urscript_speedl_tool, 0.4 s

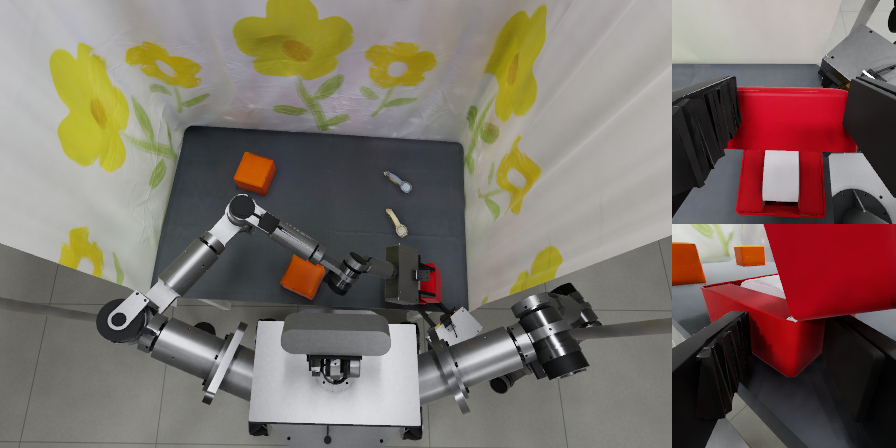R 264 1279 155, -62 14 77, 78 0 63, 44. L 249 1146 194, 70 71 -4, -5 0 -100, 60. Camera 1301, 0 95 30, 100 0 0

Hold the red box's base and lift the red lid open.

speedl(in_tool([0.000, 0.000, 0.000, 0.00, 0.00, 0.00]), a=5) # right
rq_move(100) # right
speedl(in_tool([0.012, 0.000, 0.004, 0.00, 0.01, 0.00]), a=5) # left
rq_move(47) # left
